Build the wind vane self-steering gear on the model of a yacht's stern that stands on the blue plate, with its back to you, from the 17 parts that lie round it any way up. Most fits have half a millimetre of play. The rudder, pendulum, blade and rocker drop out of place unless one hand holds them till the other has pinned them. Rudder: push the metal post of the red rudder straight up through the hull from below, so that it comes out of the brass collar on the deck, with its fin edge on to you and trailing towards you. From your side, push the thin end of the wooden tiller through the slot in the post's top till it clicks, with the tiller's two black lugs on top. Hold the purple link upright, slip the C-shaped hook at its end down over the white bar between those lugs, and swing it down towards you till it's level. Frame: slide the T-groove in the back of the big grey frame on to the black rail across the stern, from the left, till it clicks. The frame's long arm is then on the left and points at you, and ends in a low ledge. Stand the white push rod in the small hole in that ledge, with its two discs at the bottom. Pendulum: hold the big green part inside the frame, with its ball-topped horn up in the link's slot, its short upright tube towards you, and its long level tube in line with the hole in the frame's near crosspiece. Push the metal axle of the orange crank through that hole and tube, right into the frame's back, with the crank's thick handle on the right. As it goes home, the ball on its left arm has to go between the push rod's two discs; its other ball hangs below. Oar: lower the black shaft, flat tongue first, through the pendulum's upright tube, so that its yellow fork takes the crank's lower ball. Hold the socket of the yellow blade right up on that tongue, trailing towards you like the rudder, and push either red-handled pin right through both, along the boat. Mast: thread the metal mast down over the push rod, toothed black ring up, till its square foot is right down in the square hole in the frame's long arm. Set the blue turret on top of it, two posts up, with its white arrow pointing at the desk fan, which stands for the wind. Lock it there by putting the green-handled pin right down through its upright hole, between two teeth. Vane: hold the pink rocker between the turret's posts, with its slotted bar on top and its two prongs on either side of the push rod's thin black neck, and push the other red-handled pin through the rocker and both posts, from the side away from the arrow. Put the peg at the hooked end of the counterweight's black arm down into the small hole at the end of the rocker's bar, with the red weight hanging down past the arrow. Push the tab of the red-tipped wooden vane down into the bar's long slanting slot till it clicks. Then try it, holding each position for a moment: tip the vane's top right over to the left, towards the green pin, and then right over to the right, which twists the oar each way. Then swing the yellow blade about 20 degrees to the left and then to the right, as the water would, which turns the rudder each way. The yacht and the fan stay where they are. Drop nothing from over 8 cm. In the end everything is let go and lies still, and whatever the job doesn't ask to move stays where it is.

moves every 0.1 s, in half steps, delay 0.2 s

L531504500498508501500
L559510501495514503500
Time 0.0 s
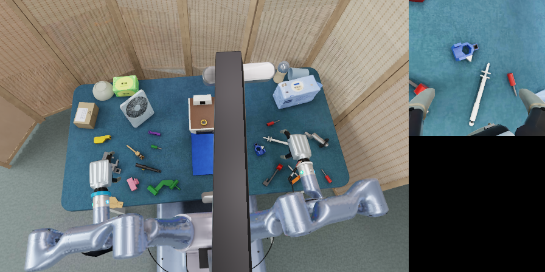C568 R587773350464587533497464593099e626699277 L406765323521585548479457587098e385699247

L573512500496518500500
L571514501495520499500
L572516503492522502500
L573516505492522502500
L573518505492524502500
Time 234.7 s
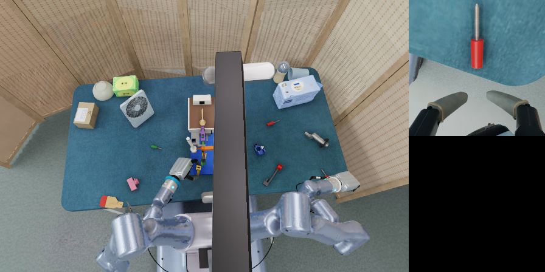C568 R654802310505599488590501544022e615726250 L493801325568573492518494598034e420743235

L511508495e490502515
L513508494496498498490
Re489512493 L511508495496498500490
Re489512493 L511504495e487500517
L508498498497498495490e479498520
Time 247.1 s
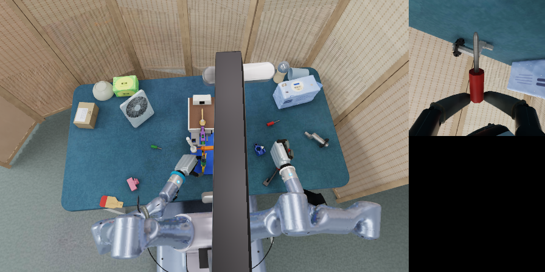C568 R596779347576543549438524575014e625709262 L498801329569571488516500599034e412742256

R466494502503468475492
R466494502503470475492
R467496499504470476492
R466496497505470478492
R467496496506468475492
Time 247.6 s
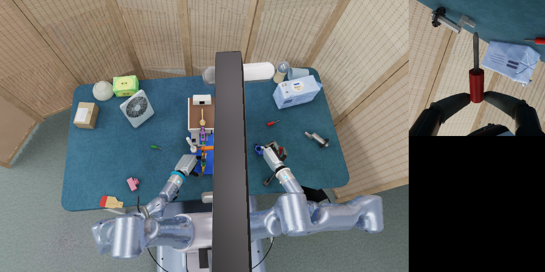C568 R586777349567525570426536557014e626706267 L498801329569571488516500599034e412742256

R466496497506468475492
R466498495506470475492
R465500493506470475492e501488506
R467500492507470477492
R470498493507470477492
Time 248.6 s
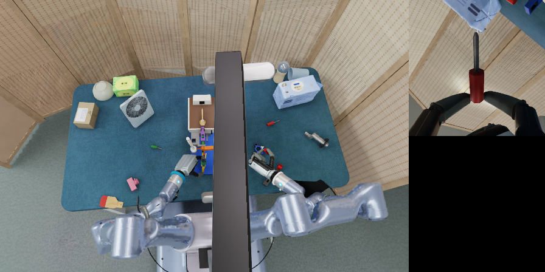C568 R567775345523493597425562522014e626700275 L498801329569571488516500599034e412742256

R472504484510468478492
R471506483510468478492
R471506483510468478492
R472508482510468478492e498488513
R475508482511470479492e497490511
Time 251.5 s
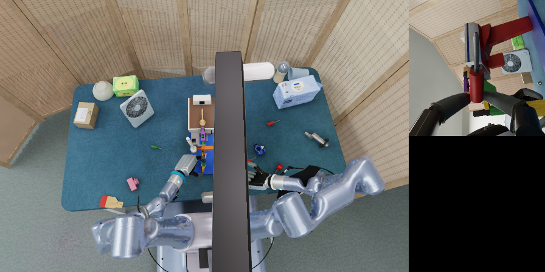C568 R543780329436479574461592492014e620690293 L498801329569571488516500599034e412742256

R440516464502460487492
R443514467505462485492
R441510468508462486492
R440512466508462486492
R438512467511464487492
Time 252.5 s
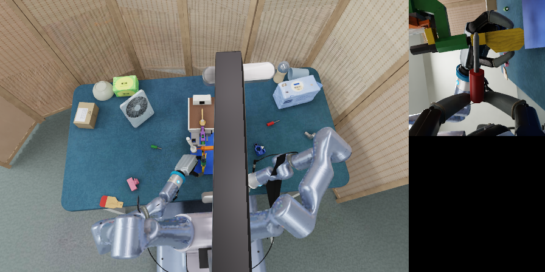C568 R514786312402494521492599489014e600689317 L498801329569571488516500599034e412742256

R453508484510484494492
R450504483510486497492
R461502486507488496492
R475502490505492497492e469502514
R478500495503496498492
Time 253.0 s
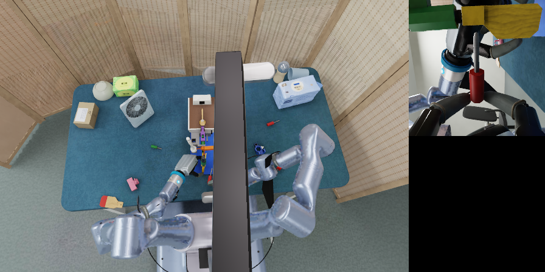C568 R502788308400499507499600497014e591694322 L498801329569571488516500599034e412742256

R479502496504494500492
R480502498
R484502500502496499492
R484500500
R484502500502498499492
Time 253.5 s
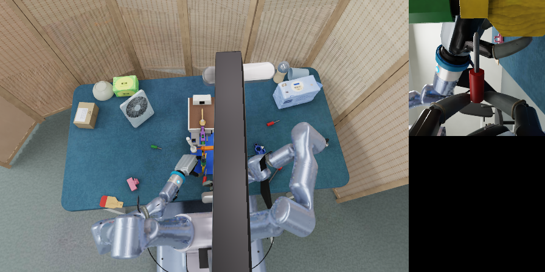C568 R497788308400500503500600500014e585694324 L498801329569571488516500599034e412742256

R484502500502498499492
R488502503
R494500501
hold
hold
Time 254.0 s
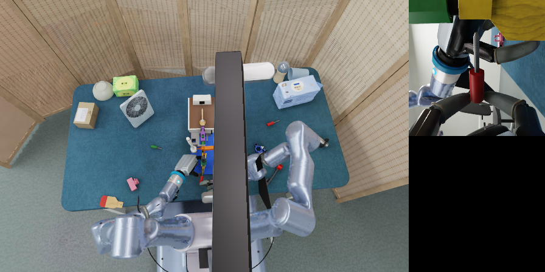C568 R494788308400501501501600501014e581694326 L498801329569571488516500599034e412742256

hold
R499500503503498501492
R500498507
R502498511
R504500514
R504502514
R504502514
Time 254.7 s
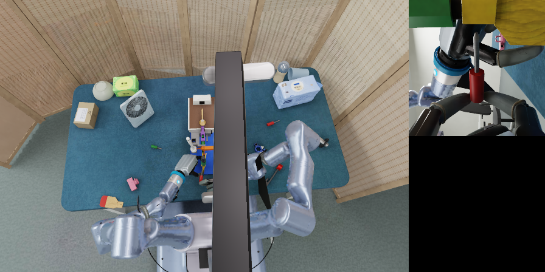C568 R494788309400500500500600502014e581693326 L498801329569571488516500599034e412742256

R504500514
R504500514
R504500514
R504500514
R502500511
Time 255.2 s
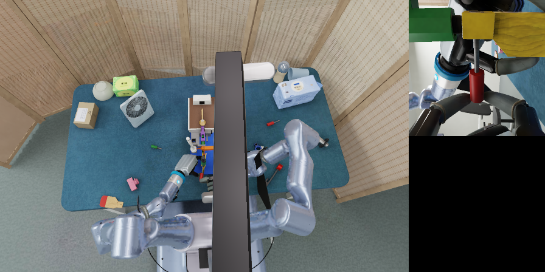C568 R494788311400500501500600502014e579691326 L498801329569571488516500599034e412742256

R501502509
R502502508
R501500506
R500500504
R500500504
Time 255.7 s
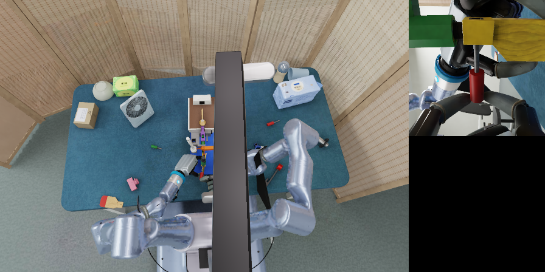C568 R495788312400500500500600502014e579690326 L498801329569571488516500599034e412742256

hold
hold
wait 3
R501500506
R502500511501498502492
R502500515
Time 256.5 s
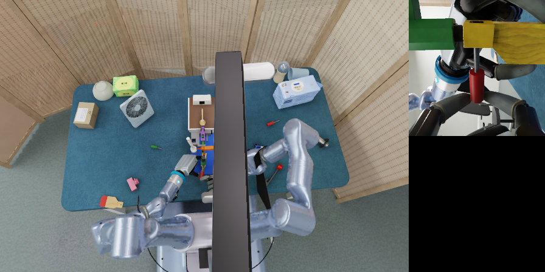C568 R495788313400500500500600502014e578689326 L498801329569571488516500599034e412742256

R502500515
R502500511
R500500507
hold
hold
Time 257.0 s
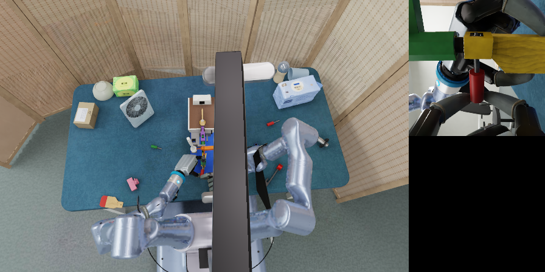C568 R495788315400499499499600502014e577688327 L498801329569571488516500599034e412742256

hold
R501500509
R501500513
R502500515
R502500515
R503500517
R503500512
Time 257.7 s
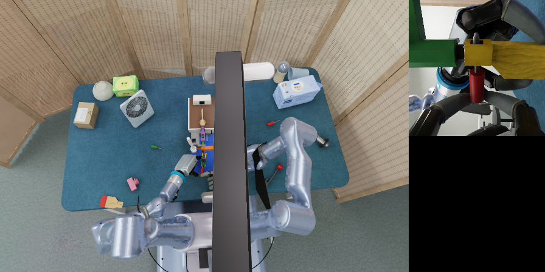C568 R495788317400499499499600502014e575686327 L498801329569571489516500599034e412742256

R502500511
R501500509
R502500508
R501500506
hold
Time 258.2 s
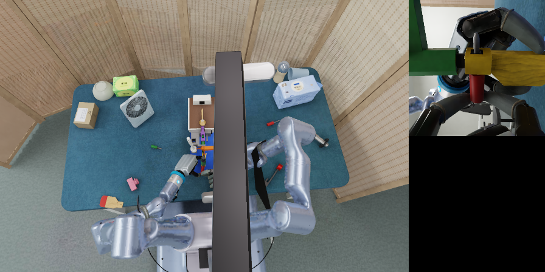C568 R496788319400499499499600502014e573685327 L498801329569571488516500599034e412742256

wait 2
R501500502500500500523 L500500500500500500531
R501500502500500500523 L500500500500500500531
R501500502500500500511 L500500500501500502523
L498502501501500502506
hold
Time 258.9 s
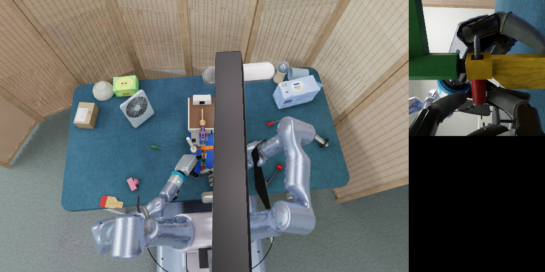C568 R496787320400499499499600503023e573684327 L498801329569571488517500599049e412742256

hold
hold
R506500499 L493496500
R512500497 L487490501
R526502496 L479482504
R531502497 L475480506
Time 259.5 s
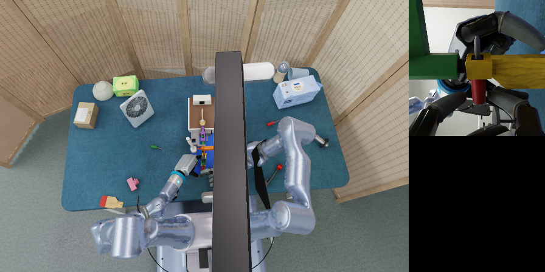C568 R496787320400499499499600503024e574684327 L498800329569572489517500599052e411742256

R522500498 L483486503
R517498497 L485490502
R518500496 L485488502e481484511
R521502499 L483488503e482484513
R515500498 L487490501
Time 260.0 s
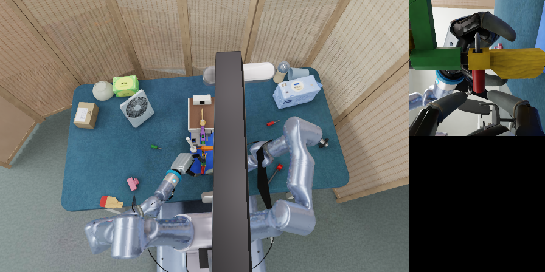C568 R502787320400499499499600503024e578684326 L494796329569571489517500599052e407739256

R515500498 L488492500
R515500498 L488492503
R515500498 L488490503
R510500497 L492492502
R505500497 L495498503
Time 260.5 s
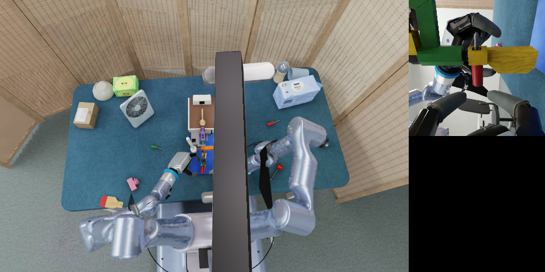C568 R505788320400500500499600503024e581683325 L491794330569572488517500599052e404736258

R502500496 L495500503
L497500502
hold
hold
hold
hold
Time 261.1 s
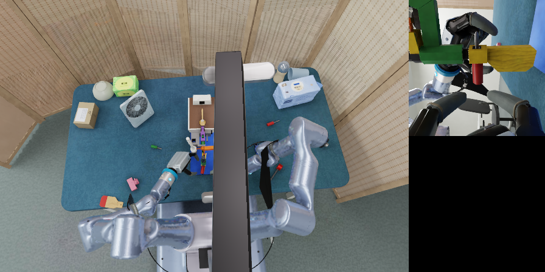C568 R507788320400499500499600503024e582682325 L490793330569572489517500599052e403735258

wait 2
R525500510506496494500 L473488498501498502500
R553500522511494491500 L444474497503494505500
R566500532512496488500 L430472496505492509500
R566500532512496488500 L431474495508492509500
R563500534514492484500 L429474494508490509500
R564502536516492483500 L430474493509490511500
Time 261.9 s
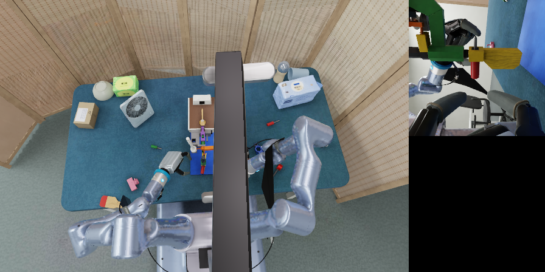C568 R517788324400506496505599509024e583678324 L480788329567574493513498599052e398729253

R538500524511494491500 L457484495506494506500
R537502522510496489500 L456486496507492508500
R548502525512492486500 L442480493509490511500e489470467
R559502532516490481500 L430474493510486513500e491464461
R535500523511494487500 L456486494506492510500
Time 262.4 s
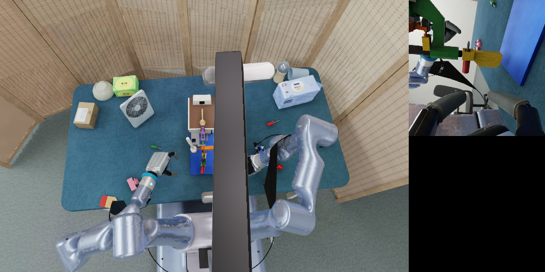C568 R530788330402518491516597520024e584672322 L466783328561579503506491599052e394722243

R530500519509496488500 L459486494508492509500
R537502519511492487500 L445478494512488512500
R552504527515490482500 L428474493511484514500
R533502520509494488500 L455484495508490509500
R530500519509494488500 L457484495508492509500
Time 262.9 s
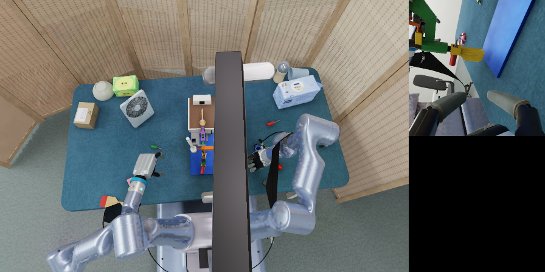C568 R539789335405530487525592529024e582668321 L454778327554583514499484599052e393716235

R537502522511492484500 L445480494510488513500
R547502528514490480500 L429474494511484514500
R528500516507494489500 L457484495507492508500
R527500517506494487500 L457484495508492509500
R536502520510490482500 L442480493510490513500
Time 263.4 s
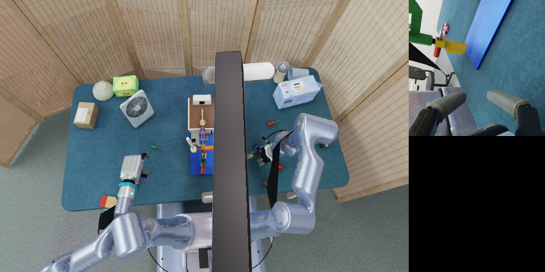C568 R550790340412544484535585540024e580665321 L440773326543586527490475596052e394710228

R543504525513490478500 L428474493511486514500
R525502515506494487500 L455484495508492509500e512488477
R524502513506492487500 L457484495507492508500e512488477
R535504519508492483500 L445482494508490509500
R542504523511490479500 L429476491509488511500
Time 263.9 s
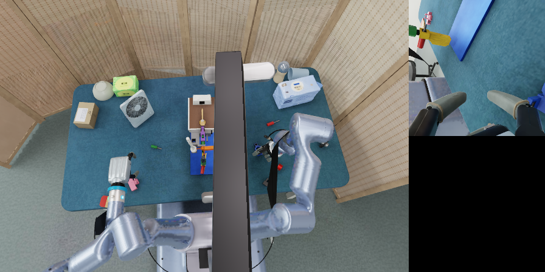C568 R558790344419557483543576548024e576664321 L427767325533587537485467593052e395705223

R523504512504494488500 L456484494505494509500
R524504513503494486500 L456484494504494507500
R535504519507492481500 L445478494507494508500
R542504526510490478500 L428474493506492510500
R525502515506494487500 L457484495504496507500
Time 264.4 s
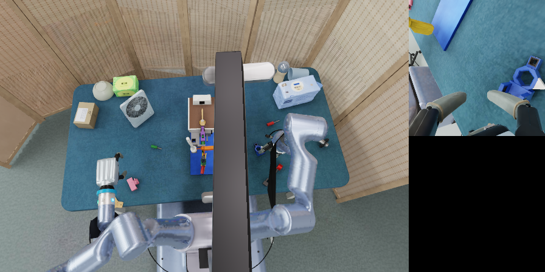C568 R566791348429568481549568555024e572664322 L415763324526586543481461590052e396701220

R533504520506492482500 L486496497e507498489
R553506529508488471500e452518510 L501502497e507504489
R538504524506492480500
R537504522505490478500
R553506529507488473500
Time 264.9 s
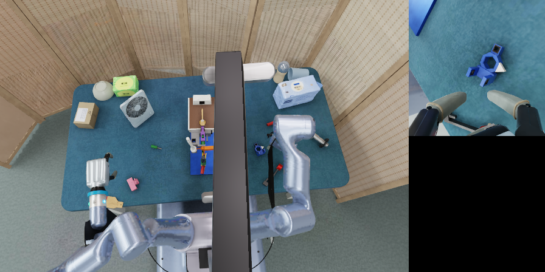C568 R578792354445582482557552564024e565667324 L406760323520586547480457588052e396697219

R539504526506492480500
R541504524505494478500
R552506532506490471500
R543504528505492478500
R541506524504492479500
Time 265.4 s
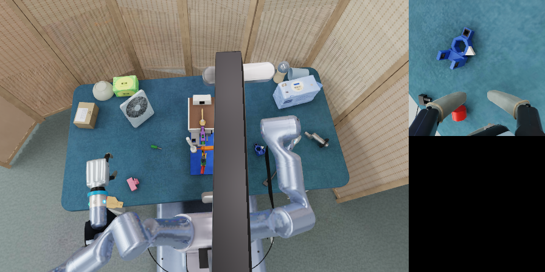C568 R588793359462591482561540569024e558672325 L406760323520586547479457588052e396697219

R554508531505492474500
R547506528504494476500
R548508525504494479500
R557510528503494477500
R560512529503494475500
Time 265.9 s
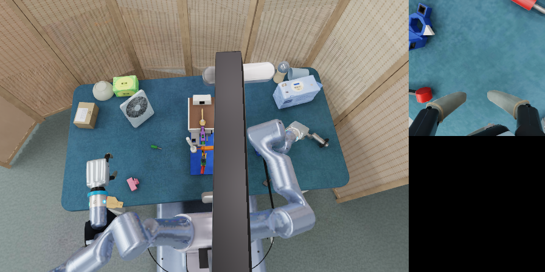C568 R602794367485598484562522575025e550684326 L406760323520586547479457588052e396697219

R559514527503496477500
R559516525502496480500
R557516524501498483500
R535512516500498488500
R525514510501500495500
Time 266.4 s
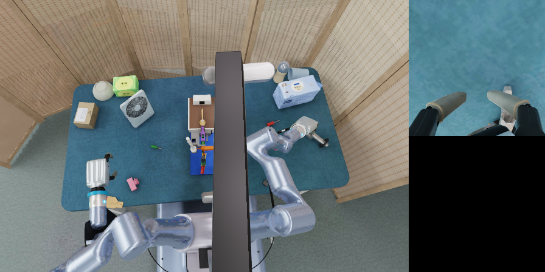C568 R619797374506599486562507578025e549698326 L406760323520586547479457588053e396697219

R527514509501500495500
R527514507501500495500
R520512506
R516510507501498497500
R513508506
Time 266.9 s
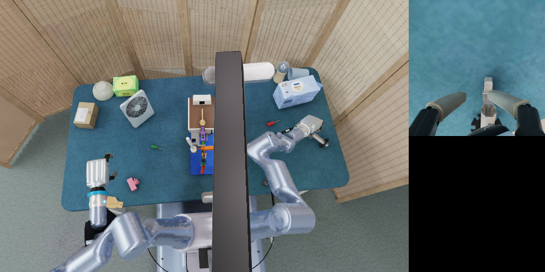C568 R626799377512598487562503578025e552706325 L406760323520586547479457588053e396697219

R510506505501500497500
R510506505
R508508505501500497500
R508508502
R504504502e510502501
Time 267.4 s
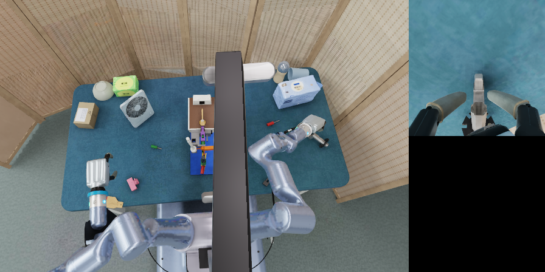C568 R630800378515598487562501579025e554709325 L406760323520586547479457588053e396697219

hold
R498500504
R498500504
R497502502
hold
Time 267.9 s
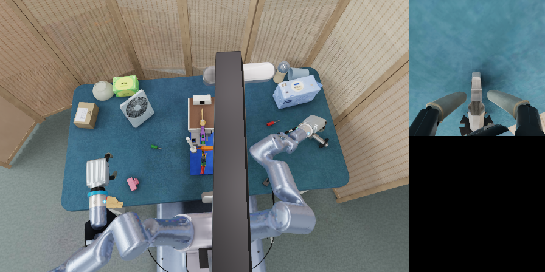C568 R631801378516598487562501579025e556710324 L406760323520586547479457588053e396697219

hold
R513508490
R525514480
R528514476
R519514481
R513516487
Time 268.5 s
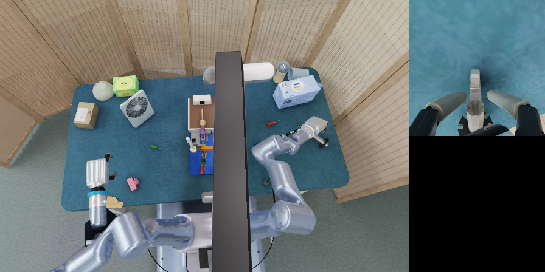C568 R634803376515598488562500579025e558711324 L406760323520586547479457588053e396697219

R509518492
R505510497
R503508498
R503510501
R503514498
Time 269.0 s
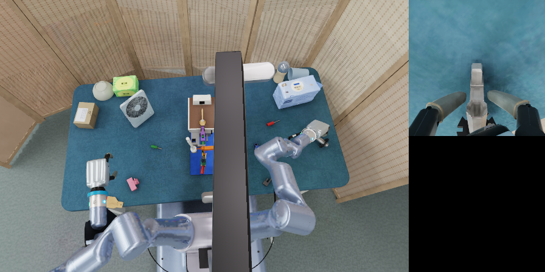C568 R637806374516598487562501579025e561714323 L406760323520586547479457588053e396697219

R503514498
R502512496
R502506499500498500472
R500502500500498500472
R501504497497498499490
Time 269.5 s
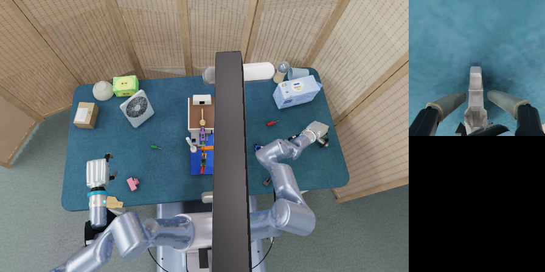C568 R637809373516598487562500579020e562717322 L406760323520586547479457588053e396697219

R501502497499500498490
R500502496500500500490
R498502497
hold
hold
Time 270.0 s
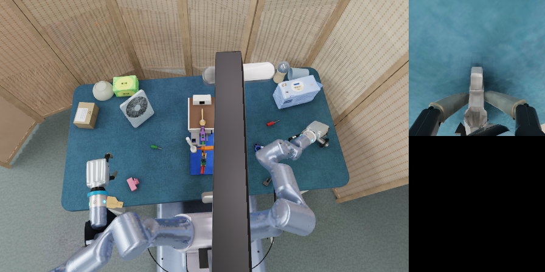C568 R637809374516598488561500579015e562717322 L406760323520586547479457588053e396697219

hold
R499472498 L520474514
R499444498 L541448529
R502418511 L552464532503502501500
R500414516 L551502525501504502500
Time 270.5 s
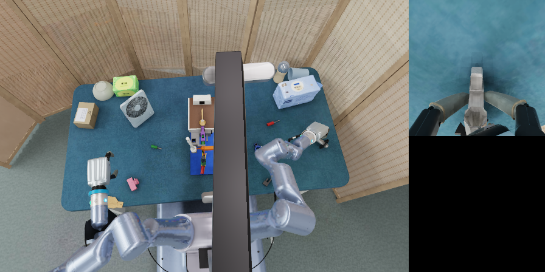C568 R637809372515598487562502579015e561716323 L407758323519586547480457588053e396697219

R499416514 L553518526501506502500
R500448512 L534508517
R491450508 L529492508505510504500
R479438501 L531480509509516511500
R477420509 L537474510510518517500e498502504
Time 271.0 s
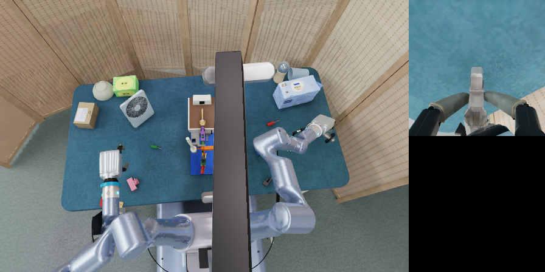C568 R636791373516598486561501579015e557699327 L419755330518586548485454588053e397705220

R486446511 L522484505506510510500e502502499
R482450504 L522482505506512510500
R470442497 L524476509508516514500
R464428503 L530470510510518517500
R480450505e487452489 L516480507506510510500
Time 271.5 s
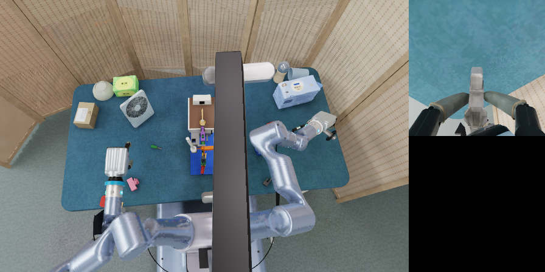C568 R631778371516598486561502579015e552686327 L426750332516584552501448585053e396705221

R477450500496508509491 L525472510510514513500
R464440494492518521491 L537458515515522521500
R459432502492520529491 L545448517520526525500
R463442501490522530491 L545448517520526525500
R467450499490522530491 L546450514520526525500
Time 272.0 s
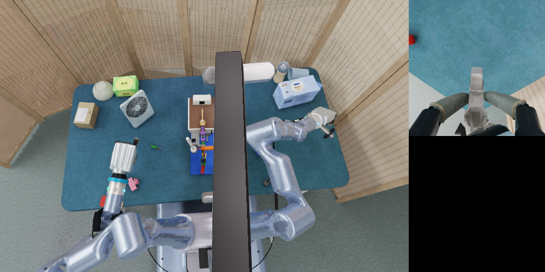C568 R623765369505598479566512574015e546672323 L433742335512581558522441578053e393702226

R468456498489522528491 L546450514521526523500e488490523
R472462496489522528491 L548452510521526523496e490492522
R475464494486520527491 L550454509520524525500
R479466492486522527491 L553456506522524524494
R481468493488524526491 L553454503523526523495
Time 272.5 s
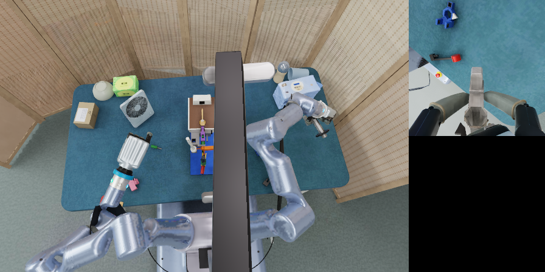C568 R613755367474592471573538557015e546667321 L445730339510571569550436559053e389699233

R483470492488524526491 L554456500523526523493
R483472492488524526491 L555456497523524523495
R482476485488524526491 L554460493525524522493e493494527
R478480479486522527491 L553464491525524522495e493494527
R474482473487524529491 L549470491525524522494
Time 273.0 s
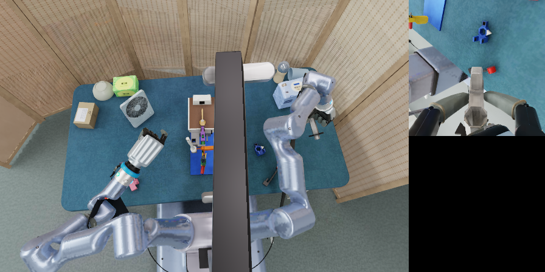C568 R606748365446578469570562535015e559667323 L459719339513559580573440532043e386696242

R470484469489524528491 L549472489525524522500
R468486463488524526491 L541476491527524521495
R464488461491524527491 L536482494526524519500
R464490463491524527491 L531488500526522519500
R463490466489526528491 L529490501528524518500
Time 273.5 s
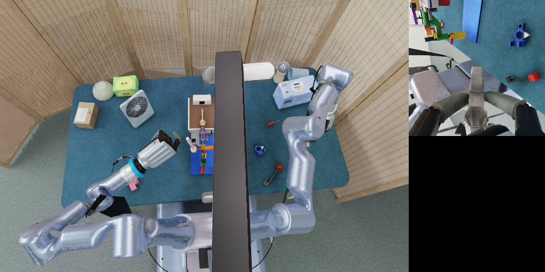C568 R597745356423558475557581513015e573669324 L470712337521543588587451503031e385693251

R463488471489526528491 L526492501528524518500
R468488475490524525491 L525494499528522518500e503502540
R482492485495514515491 L518496499516514511500e503506524
R485494490496512512491 L516496500515512510495
R481492493495516515491 L516496500518514510495
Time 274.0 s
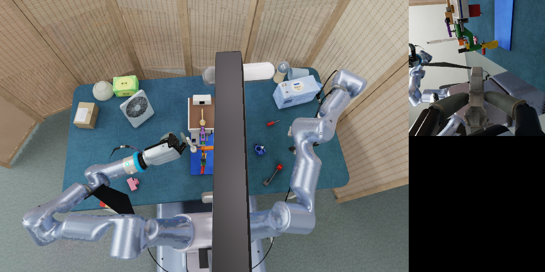C568 R587742348408536488537592493015e580670322 L476710337532527591592467478030e385692262

R481492493493516516491 L516496500517514508500
R491494496496510509491 L512494497510510505500
R492494498498508508491 L511496498510510505500
R492494498498508508491 L509498499510510505500
R492494498496510509491 L511498498510508505500
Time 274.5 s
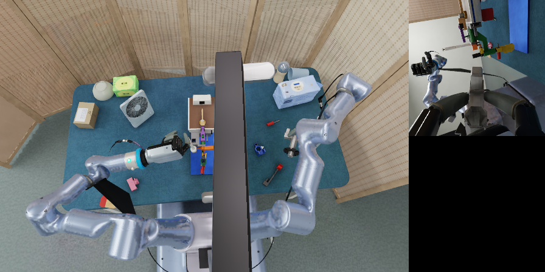C568 R583741345404526496526595485015e583671322 L479710337538520590591476466025e385692267

R492494498496510509491 L512498497510508505500
R492494498499510510491 L511498498511510507500
R495496499500508507491e514494492 L508498498509508504500
L505498497505504501500
R505498504
